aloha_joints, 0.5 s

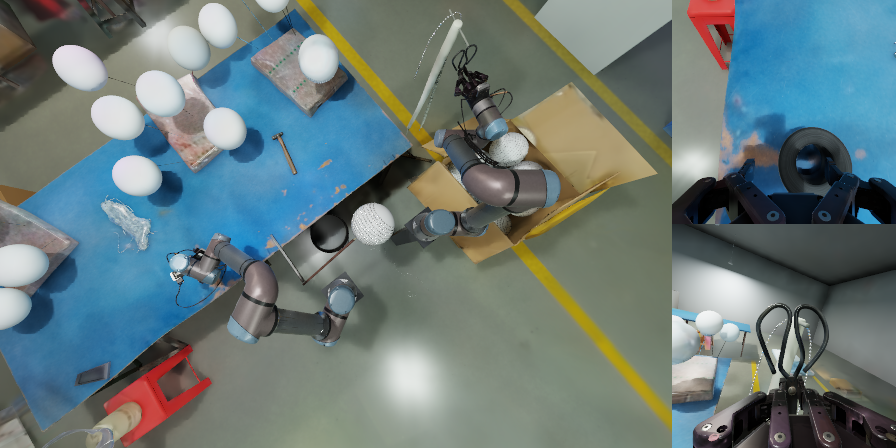R joints -129 -98 -125 34 109 163, 440 -700 477, 93 -34 -15, -29 -92 25, 17. L joints 118 -50 86 -135 -76 125, 548 801 118, 2 28 -96, 100 -9 0, 88. Camera 134 157 1486, 12 -5 -99, -61 -79 -4
[2.068, -0.872, 1.501, -2.364, -1.333, 2.189, 1.00, -2.257, -1.703, -2.186, 0.593, 1.904, 2.848, 0.19]

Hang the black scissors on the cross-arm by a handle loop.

[2.068, -0.872, 1.501, -2.364, -1.333, 2.189, 0.99, -2.278, -1.805, -2.063, 0.566, 2.013, 2.829, 0.00]
